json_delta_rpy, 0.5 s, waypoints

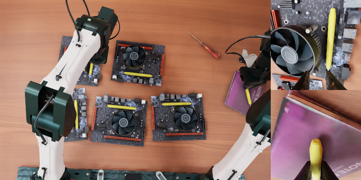R 360 -427 34, -33 -5 -94, 16 -99 0, 10. L 428 176 88, 3 34 -94, -7 -94 -34, 18. Camera 148 1 863, 21 0 -98, 4 -100 1

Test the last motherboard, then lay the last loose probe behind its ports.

{"right": {"position": {"x": -1.7, "y": 0.9, "z": -2.7}, "rotation": {"roll": -0.1, "pitch": 0.4, "yaw": 0.0}, "grip": 0.00}, "left": {"position": {"x": -18.4, "y": 4.1, "z": 24.8}, "rotation": {"roll": -0.2, "pitch": -0.4, "yaw": 0.7}, "grip": 0.19}}
